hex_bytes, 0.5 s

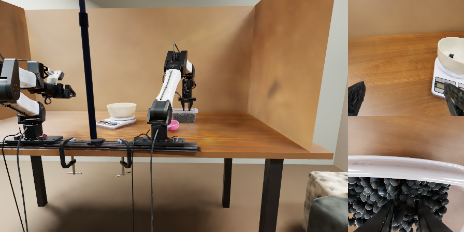R 73 231 1225, -1 100 -2, 100 1 6, 21. L -547 105 1054, 23 27 94, 97 0 -23, 95. Camera 290, 0 20 98, 100 0 0

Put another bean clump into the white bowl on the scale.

7DA7FB74F8237C77F6CA6800800800800800800000
